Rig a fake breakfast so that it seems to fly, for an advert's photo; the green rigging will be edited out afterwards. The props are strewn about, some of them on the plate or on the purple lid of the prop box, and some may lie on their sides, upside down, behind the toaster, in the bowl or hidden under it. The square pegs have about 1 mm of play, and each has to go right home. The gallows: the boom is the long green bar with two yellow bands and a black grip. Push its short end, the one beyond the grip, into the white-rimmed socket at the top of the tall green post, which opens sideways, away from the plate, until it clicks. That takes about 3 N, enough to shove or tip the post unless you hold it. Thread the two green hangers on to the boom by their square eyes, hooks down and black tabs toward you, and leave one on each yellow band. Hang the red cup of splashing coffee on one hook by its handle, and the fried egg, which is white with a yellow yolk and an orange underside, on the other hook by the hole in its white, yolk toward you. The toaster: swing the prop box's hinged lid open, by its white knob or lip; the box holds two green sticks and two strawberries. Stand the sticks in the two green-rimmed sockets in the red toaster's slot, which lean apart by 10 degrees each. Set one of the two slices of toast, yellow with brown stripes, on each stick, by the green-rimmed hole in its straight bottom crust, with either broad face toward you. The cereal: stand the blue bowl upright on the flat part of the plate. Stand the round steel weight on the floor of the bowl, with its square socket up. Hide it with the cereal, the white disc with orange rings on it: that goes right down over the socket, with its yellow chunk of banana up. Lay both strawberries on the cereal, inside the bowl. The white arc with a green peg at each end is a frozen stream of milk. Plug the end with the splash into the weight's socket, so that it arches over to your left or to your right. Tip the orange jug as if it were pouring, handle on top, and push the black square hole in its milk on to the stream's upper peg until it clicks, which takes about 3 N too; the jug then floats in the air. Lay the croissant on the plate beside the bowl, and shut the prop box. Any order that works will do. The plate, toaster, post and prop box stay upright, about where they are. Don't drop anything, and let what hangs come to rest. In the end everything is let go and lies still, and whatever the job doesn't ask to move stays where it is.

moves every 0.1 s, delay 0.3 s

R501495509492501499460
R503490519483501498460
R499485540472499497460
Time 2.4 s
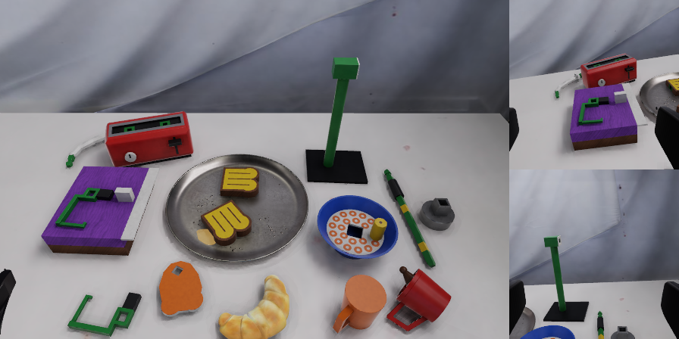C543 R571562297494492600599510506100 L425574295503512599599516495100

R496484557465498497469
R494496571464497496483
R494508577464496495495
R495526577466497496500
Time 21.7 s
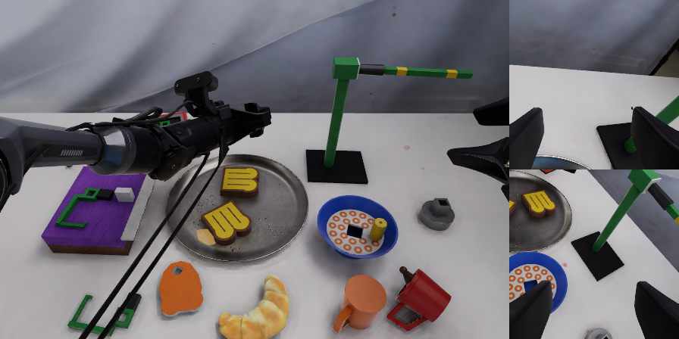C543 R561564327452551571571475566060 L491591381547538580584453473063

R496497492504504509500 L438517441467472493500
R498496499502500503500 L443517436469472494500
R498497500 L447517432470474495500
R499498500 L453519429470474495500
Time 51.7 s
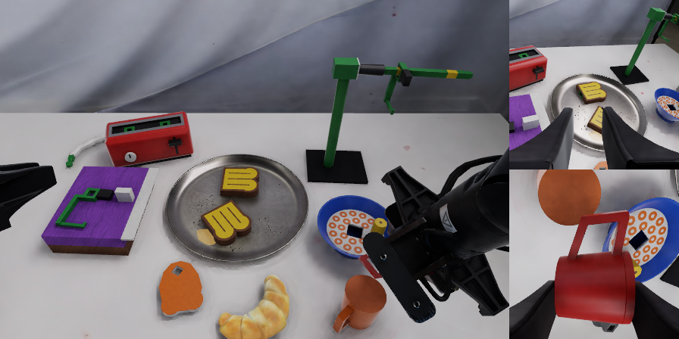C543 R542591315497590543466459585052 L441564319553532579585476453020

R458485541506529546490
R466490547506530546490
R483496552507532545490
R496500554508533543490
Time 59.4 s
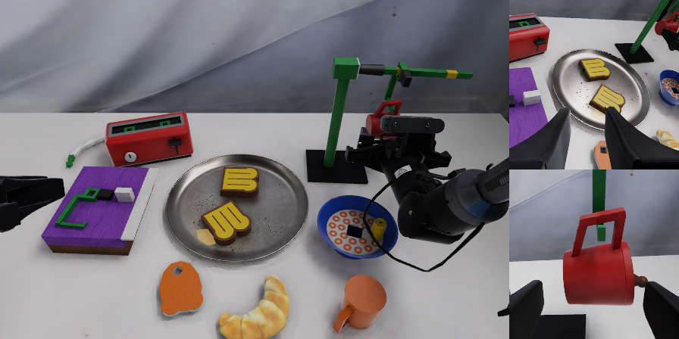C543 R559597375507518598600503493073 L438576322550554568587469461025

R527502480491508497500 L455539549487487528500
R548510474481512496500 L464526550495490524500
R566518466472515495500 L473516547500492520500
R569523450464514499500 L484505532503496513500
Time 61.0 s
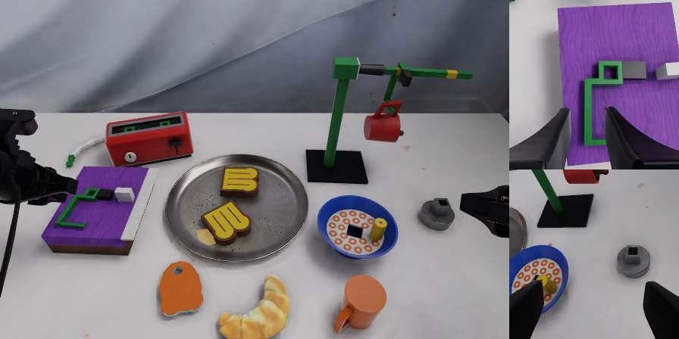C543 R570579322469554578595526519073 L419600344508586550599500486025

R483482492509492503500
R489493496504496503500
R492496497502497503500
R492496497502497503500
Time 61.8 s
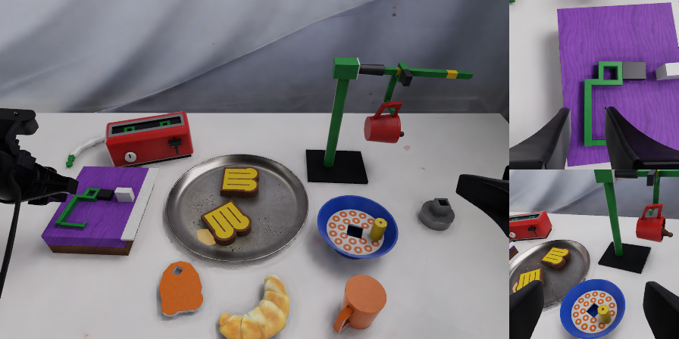C543 R561566317454535582589523540073 L419599344507586550599500486025

hold
hold
hold
hold
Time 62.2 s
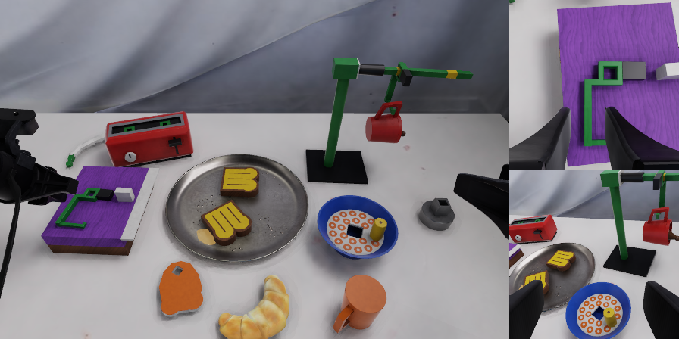C543 R559565317453533582588524541073 L419599344507586550599500486025

hold
hold
hold
hold
hold
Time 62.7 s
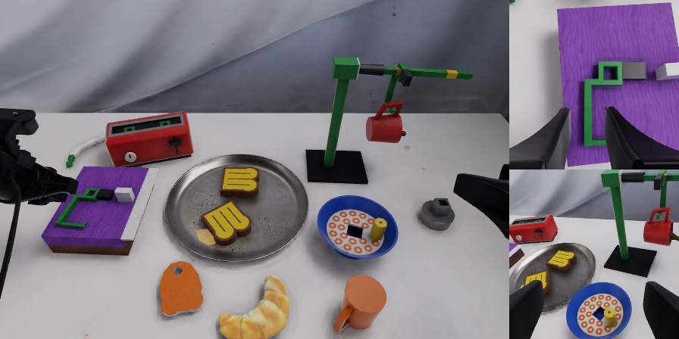C543 R559565316453533582588524541073 L419599344507586550599500486025

hold
hold
hold
hold
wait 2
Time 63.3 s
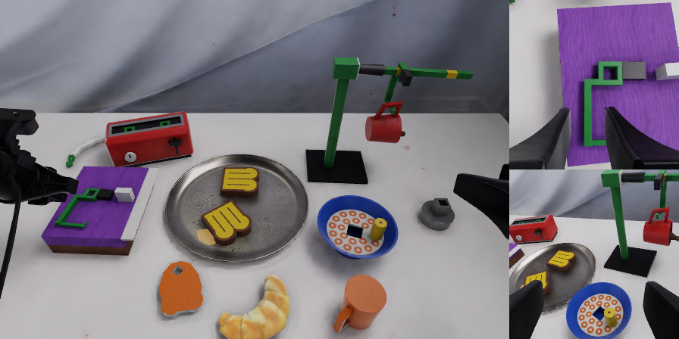C543 R559565316453533582588524541073 L419599344507586550599500486025

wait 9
L500509502
L501517505
L502521506
L502521504
L502519502
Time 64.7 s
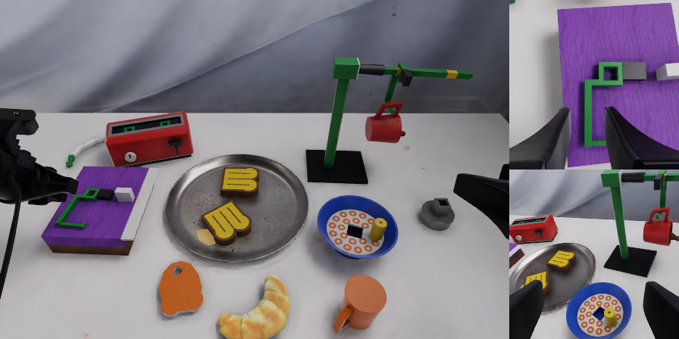C543 R559565316453533582588524541073 L419600345507586550599501485025

L501517501
L501516501
L501516500
L501515500
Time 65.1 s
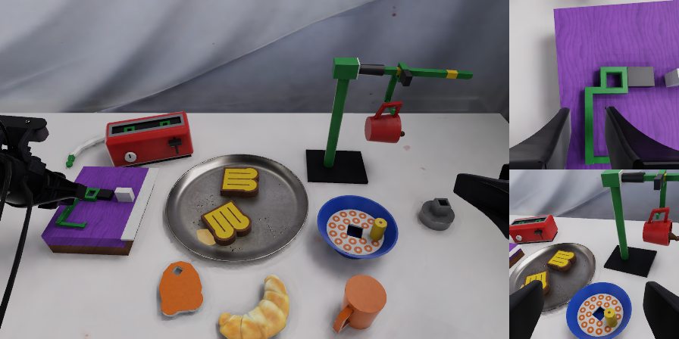C543 R559565316453533582588524541073 L419605347507586551599501485025

L501515500
L501514499
L500511498
L500509497
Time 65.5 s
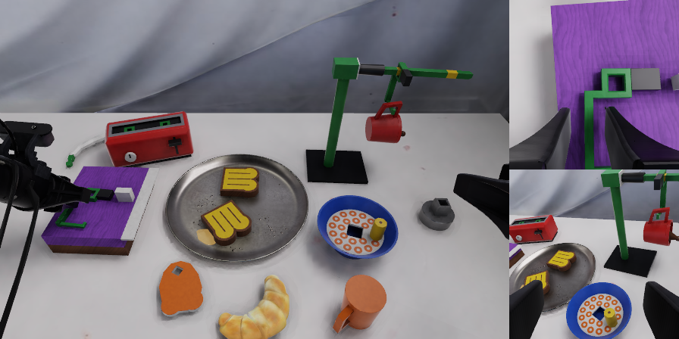C543 R559565316453533582588524541073 L419608348507586551599501485025

L500507497
L500507497
L500507497
L500507496
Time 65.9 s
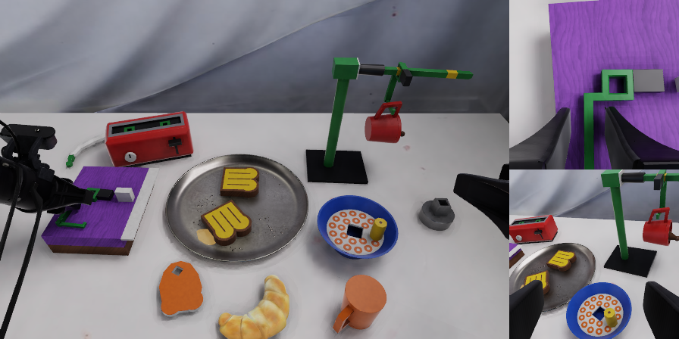C543 R559565316453533582588524541073 L419609349507586551599501485025

L500505497
L500503498
hold
hold
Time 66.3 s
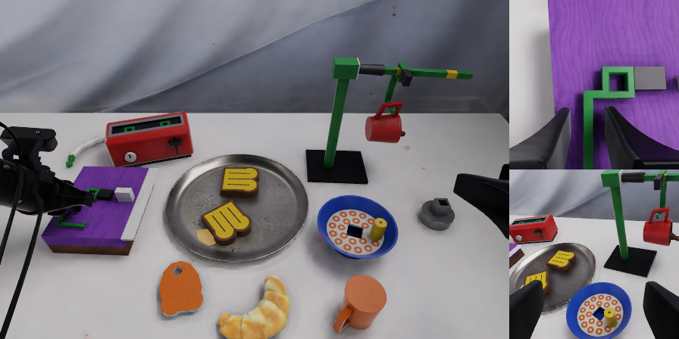C543 R559565316453533582588524541073 L419610348507586550599500485025

hold
R492499503494497507460 L500500500500500500476
R484497506488494513460 L500500500500500500476
R472494510479491521469 L500500500500500500489
R464497513471488526489 L500500500500500500495
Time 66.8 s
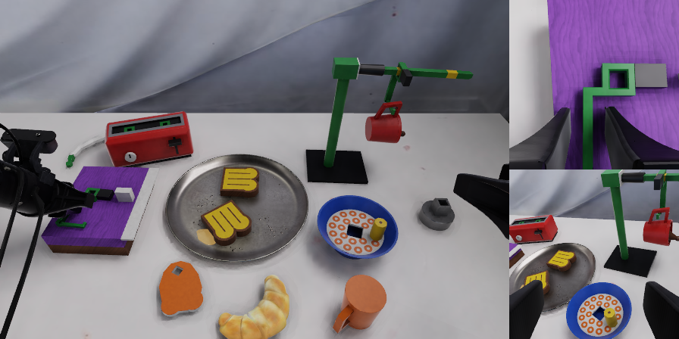C543 R559565316452533581588525541058 L419611348507586550599500486011

R457500513464488527500 L501486501500500500495
R454503511461489525500 L501473501500500500495
R451508509457490521500 L504467501500501499495
R449510507456490518500 L506465501
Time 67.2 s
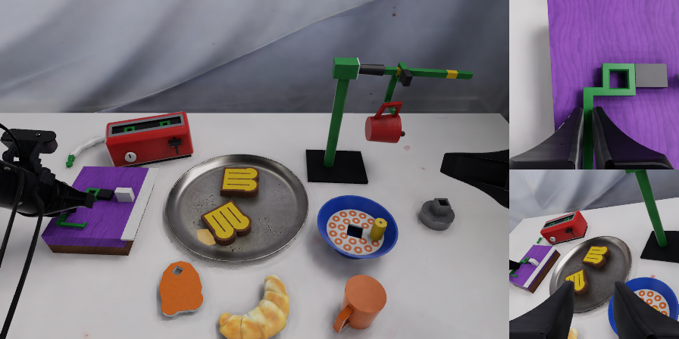C543 R548563321434538565572558538028 L419611348507586550599500486006

R447515503454492514500 L512473500499504498495
R445518500453493510500 L516480498498505498495
R452519497459494505500 L540482496497512494495
R460517496466495502500 L561481495496518489495
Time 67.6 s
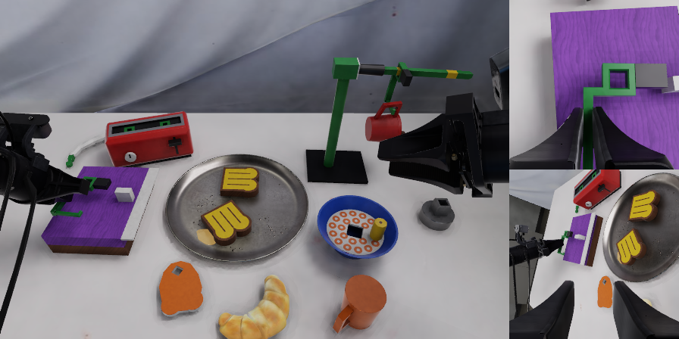C543 R531565324419546536552585508028 L421602348509587549599498485006

R477512496479497500500 L577477491496523486495
R490507497490498499500 L583475488496525484495
R497504498497499499500 L583477483496527483495
R499503499 L582478479497527482495
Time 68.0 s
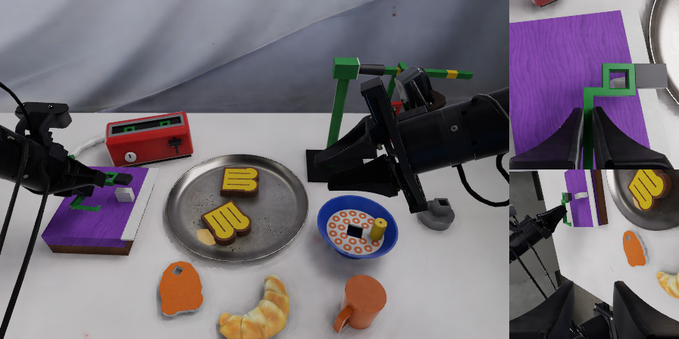C543 R517570323415551512548584475028 L437598347525587543595488470006

R500503500 L582480475498528481495
R501503500 L582481473499528480495
R501502500 L581479470501529478495
R500502500 L580476468502528477495
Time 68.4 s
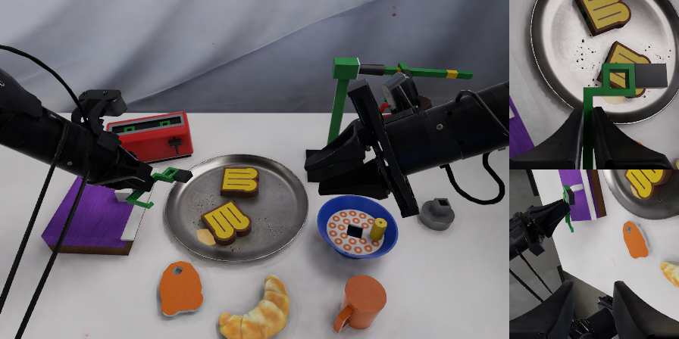C543 R516570323415552511548584473028 L464592341551581529578470445006

L568475471503524479495
L556476475503520481495
L533482484502513488495
L517487491501507493495
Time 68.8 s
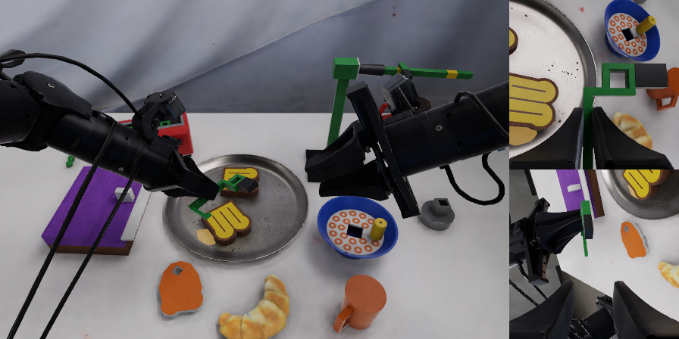C543 R516571323415552510548583473028 L489587333574566512551456426006

L507491496500504496495
L504492497500503497495
L503493497500503498495
L503493497500502498495
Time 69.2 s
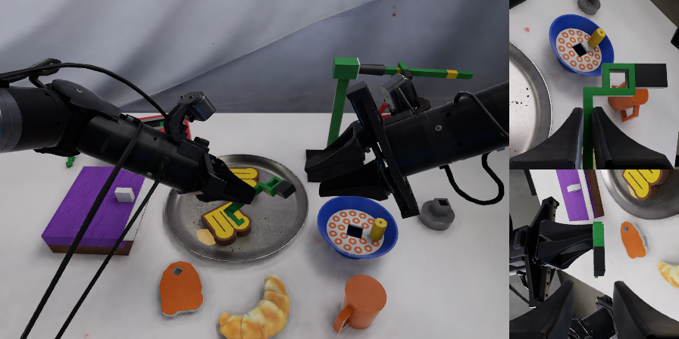C543 R516571323415552510548583473028 L496585330580559506540453421006

L502494498
L501496499
L500497499
L500498500
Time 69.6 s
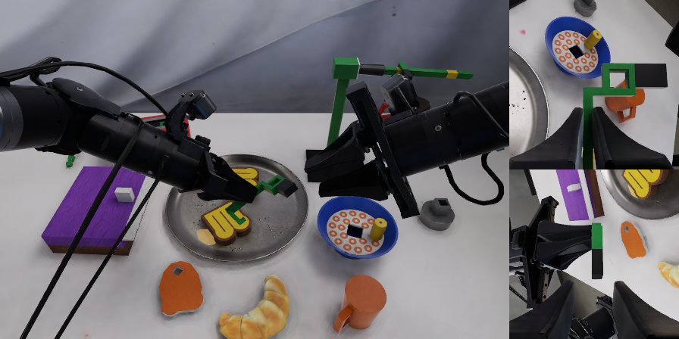C543 R516571323415552510548583473028 L497584329581558505539453421006

hold
hold
R493505502
R488509503499499500500
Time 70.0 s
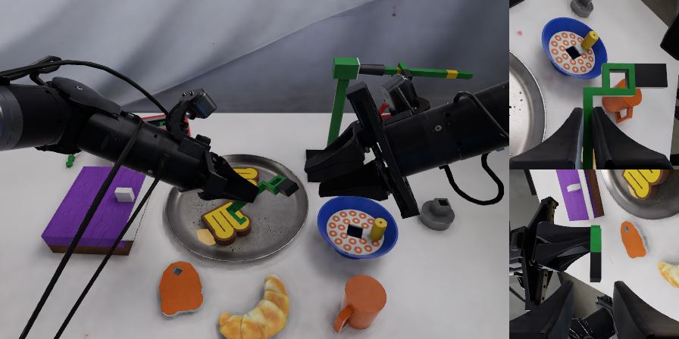C543 R516571323415552510548583473028 L497583329582557505538452421006

R485511504
R488508506
R490505507
R491503506501503502500
R491503505501503502500
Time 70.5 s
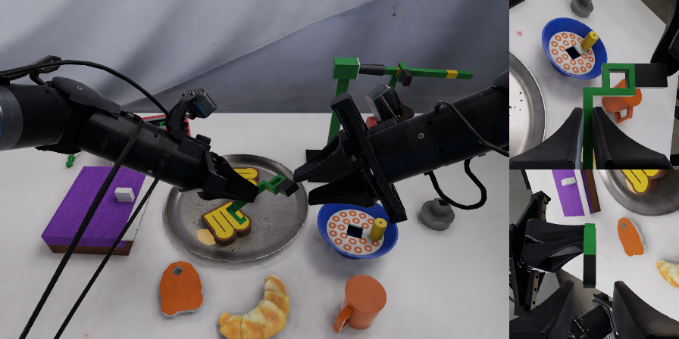C543 R512575322416554507550582473028 L497583329582557505538452421006

R492503505
R493505503
R493506503
R495505502
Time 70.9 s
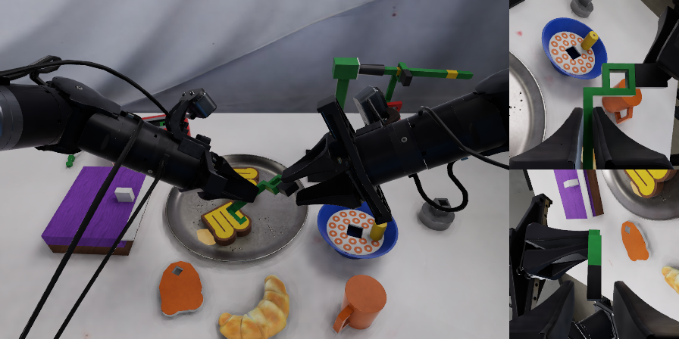C543 R509576323415553508549583474028 L497583329582557505538452421006

R497504502
R499503502
R500502502
R500502501
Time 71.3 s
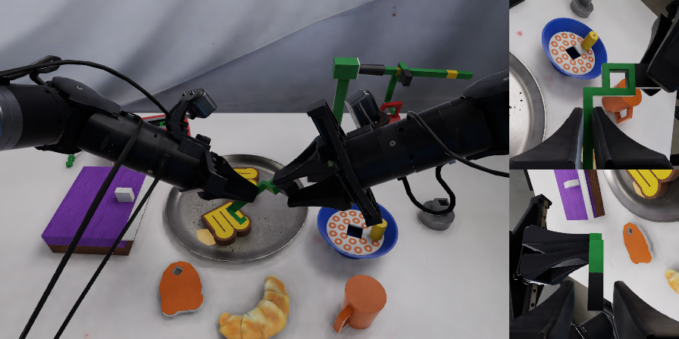C543 R507577324415552508549583474028 L497583329582557505538452421006

R500502501
hold
hold
hold
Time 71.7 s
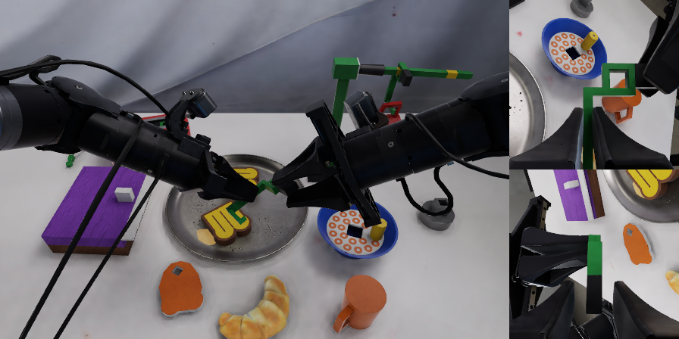C543 R507577324415552509549583474028 L497583329582557505538452421006

hold
hold
R500500500500500500471
R500499500500500500471
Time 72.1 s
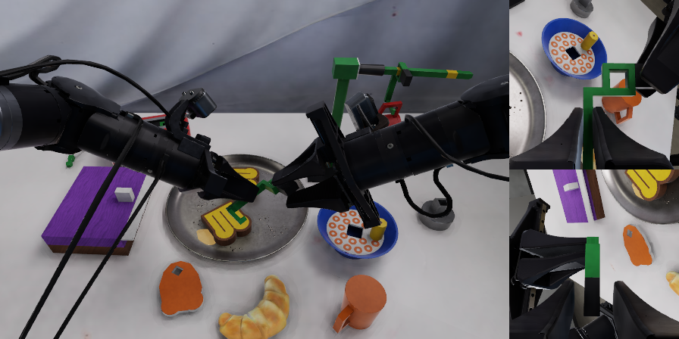C543 R507578324415552509548583473028 L497583329582557505538452421006

R500499500500500500487
R501500500499500499491
R501500500499500499491
R500500500499500500491
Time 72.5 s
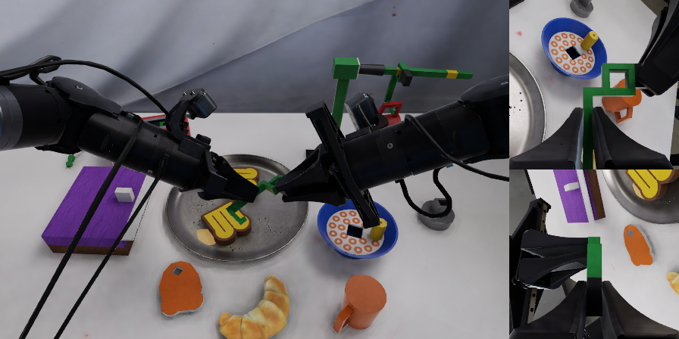C543 R507577324415552509548583473009 L497583329582557505538452421006

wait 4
L500500500500500500516
L500500499500500500516
L489493500500500500511
L478486501
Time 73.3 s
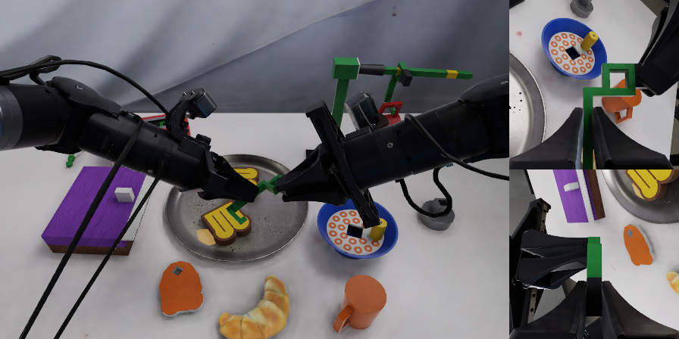C543 R507577324415552509548583472009 L497583329582557505538452421009

L470482499
L467483497
L454479496504492499500
L441475498508484496500
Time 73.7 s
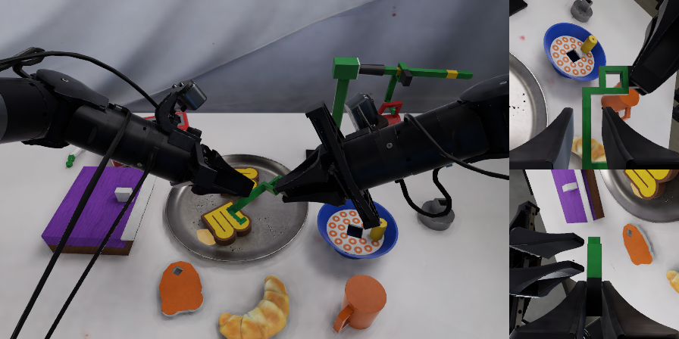C543 R507578324415552509548583471009 L493579330583556506538453420020

R508485497504499497491 L427475495514475494500
R516472494506499495491 L422477493517469493500
R529458491510501491491 L419485486520463495500
R539451491512503488491 L418492482521459497500
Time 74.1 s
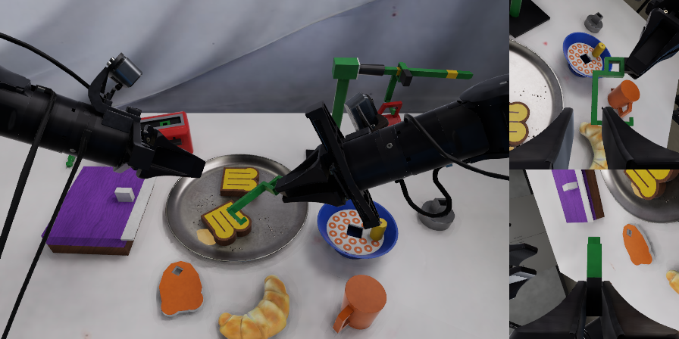C543 R507578324415553509549583472009 L477570329583553519546456423020

R552459504515506483491 L430502481518462500500
R560470517517509479491 L443508482514467502500
R567484534519510477491 L467509489507480502500
R571492544520510476491 L484507495503490501500
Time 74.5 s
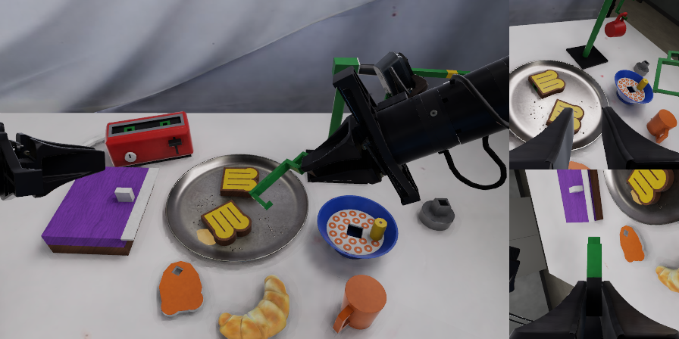C543 R518563322422561517559579484009 L448563322565536567576471442020

R574495546519508476491 L493506499500497500500
R576496548519508475491 L496506500
R579496545517508474491 L498506500
R581494542516508474491 L500506499
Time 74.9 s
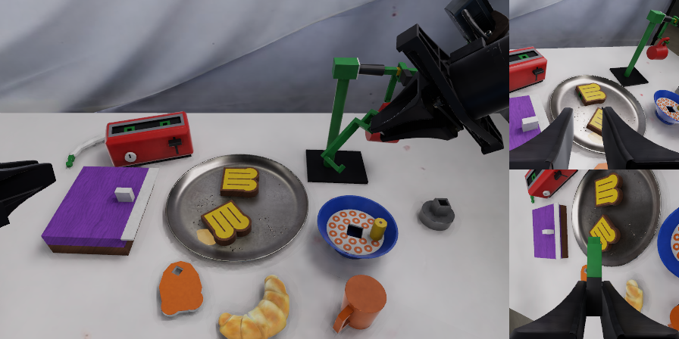C543 R540558333442573536577564494009 L440563319552531579585476453020

R583491536514507473491 L500506499
R585489532513507473491 L500505499
R584491530511507473491 L500503500
R582493530510507474491
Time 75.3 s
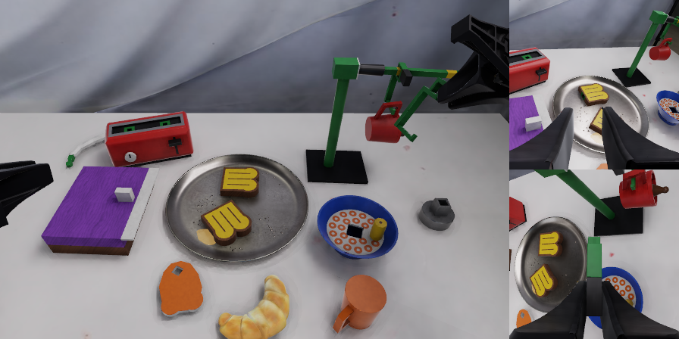C543 R562557345463578550590544498009 L440564319552531580585476454020

R563500532508506479491
R545507534506505484491
R522520542505503490491
R509531550504503493491
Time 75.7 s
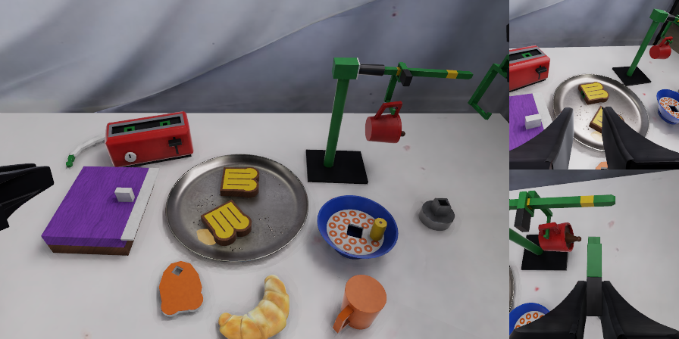C543 R590556356491579561599514496009 L440564319552531580585476454020

R498533549504502496491
R492530544505501498491
R495515528505501498491
R499501515505502499491
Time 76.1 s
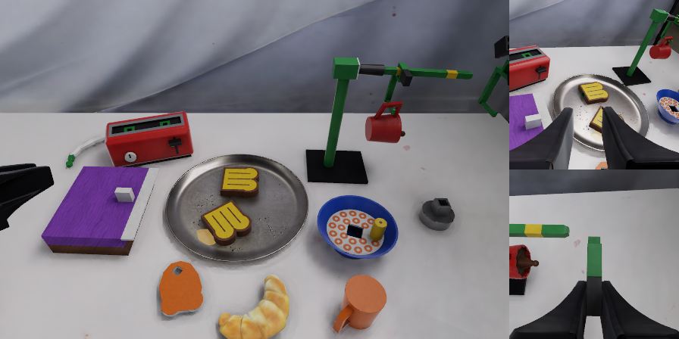C543 R594567370499579561600505494009 L440564319552531580585476454020

R502493508505502499491
R503491506504502499491
R503491505504502499491
R502492505504502500491
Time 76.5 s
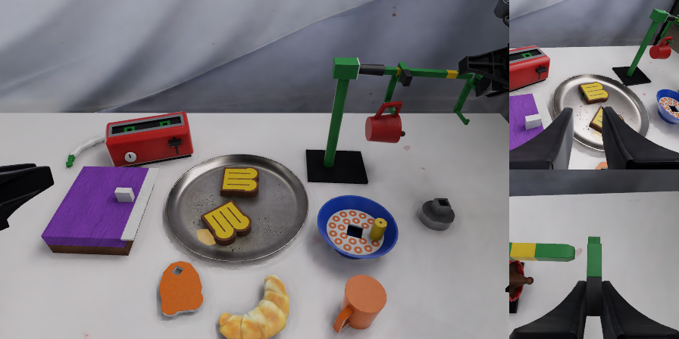C543 R592573375500579562600504495009 L440564319552531580585476454020

R501494503503501500491
R500496502
R500497501
R500498500
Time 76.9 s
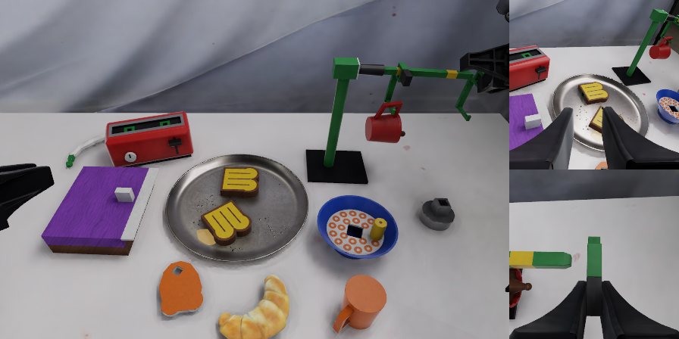C543 R593572376501577564600504493009 L440564319552531579585476454020

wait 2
R497499499
R494499499
R491499499
R493501498
R497503498
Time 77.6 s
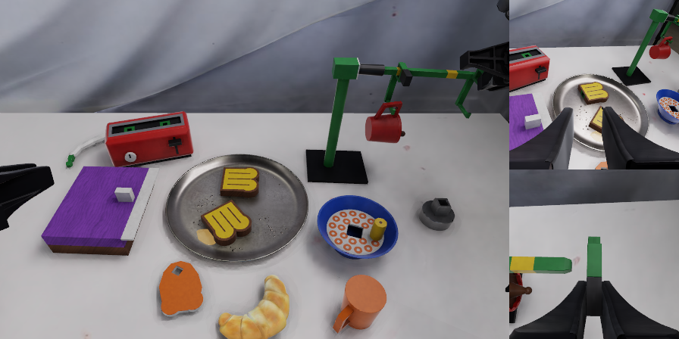C543 R592571377501576565600504493009 L440564319552531579585476454020

R500503498
R501503498
R501503498
R501503498
